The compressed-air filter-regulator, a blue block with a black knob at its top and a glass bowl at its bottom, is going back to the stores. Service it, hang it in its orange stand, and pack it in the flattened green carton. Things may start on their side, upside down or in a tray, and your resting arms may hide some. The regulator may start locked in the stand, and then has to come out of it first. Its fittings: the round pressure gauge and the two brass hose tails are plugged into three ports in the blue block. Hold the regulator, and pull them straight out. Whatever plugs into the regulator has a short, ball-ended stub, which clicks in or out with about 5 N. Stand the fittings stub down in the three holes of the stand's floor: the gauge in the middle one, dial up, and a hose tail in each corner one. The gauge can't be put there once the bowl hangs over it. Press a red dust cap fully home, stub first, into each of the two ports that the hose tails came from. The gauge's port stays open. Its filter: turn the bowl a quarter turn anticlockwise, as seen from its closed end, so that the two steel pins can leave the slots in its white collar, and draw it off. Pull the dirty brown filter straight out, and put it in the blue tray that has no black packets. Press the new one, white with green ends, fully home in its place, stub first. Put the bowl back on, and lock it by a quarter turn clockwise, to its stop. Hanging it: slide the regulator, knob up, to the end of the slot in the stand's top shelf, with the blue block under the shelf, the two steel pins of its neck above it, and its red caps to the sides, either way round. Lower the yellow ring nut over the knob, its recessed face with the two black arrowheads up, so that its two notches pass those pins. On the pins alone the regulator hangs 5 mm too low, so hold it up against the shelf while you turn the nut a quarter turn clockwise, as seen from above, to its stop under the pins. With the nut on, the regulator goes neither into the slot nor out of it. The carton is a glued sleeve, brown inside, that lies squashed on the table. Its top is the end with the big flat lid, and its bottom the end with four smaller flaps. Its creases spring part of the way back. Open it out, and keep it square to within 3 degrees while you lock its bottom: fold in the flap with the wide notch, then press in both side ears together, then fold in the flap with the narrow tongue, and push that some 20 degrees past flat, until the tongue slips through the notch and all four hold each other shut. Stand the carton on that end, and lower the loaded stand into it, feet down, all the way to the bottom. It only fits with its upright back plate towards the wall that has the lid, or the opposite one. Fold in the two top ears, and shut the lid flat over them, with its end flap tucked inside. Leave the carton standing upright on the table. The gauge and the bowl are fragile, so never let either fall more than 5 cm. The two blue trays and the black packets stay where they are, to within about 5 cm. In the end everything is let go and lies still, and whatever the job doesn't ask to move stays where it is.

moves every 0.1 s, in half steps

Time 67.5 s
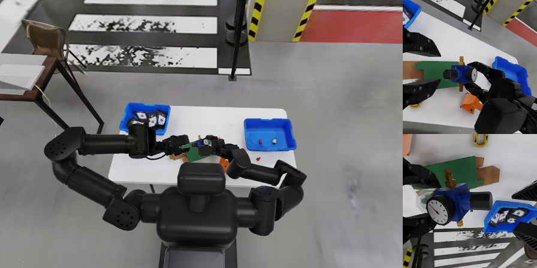C560 R503773395462572558498436577044e596737321 L477752382547574547528538412044e376671327

R487496513503500495490
R487494513
R490494513503500497490
R490492513503500495490
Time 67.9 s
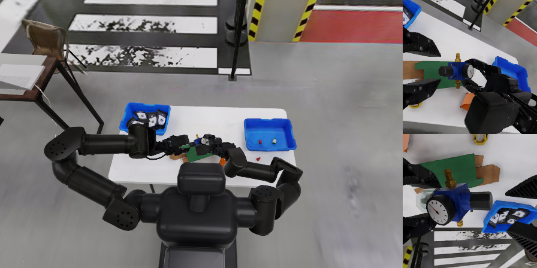C560 R500773397463572559495436576044e593737325 L477752382547574547528538412044e376671327

R489494514503500495490
R493494511e489504506
R499496506e497506497
R501498504
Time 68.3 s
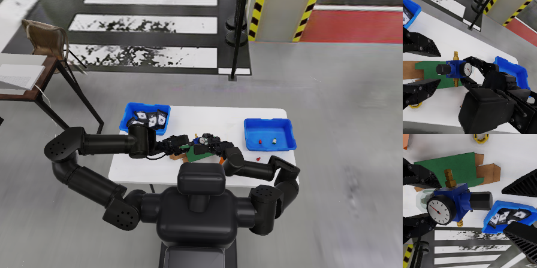C560 R499773398464573559494435576044e591737327 L477752382547574547528538412044e376671327

R499496506
R499494506
R501494504
R501496504
R500496503
hold
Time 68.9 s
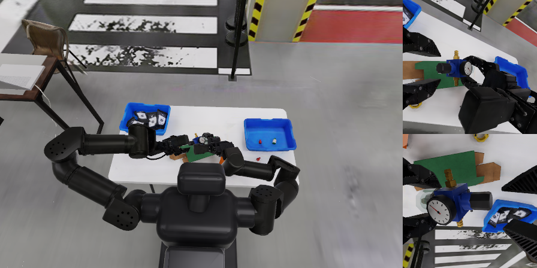C560 R499772399465572559494435576044e591737327 L477752382547574547528538412044e376671328

hold
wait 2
L509512508
L517522515
L516524513
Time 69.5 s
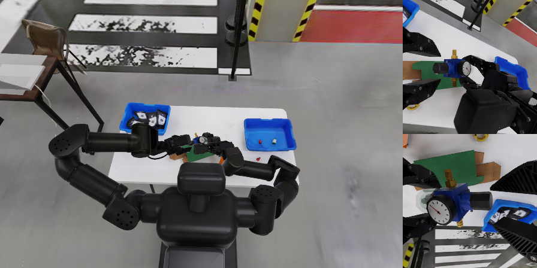C560 R499772399465572560494435576044e591737327 L480754384547574547528538412044e378670331

L513520510
L508514506
L507512505502500499500
L506510508
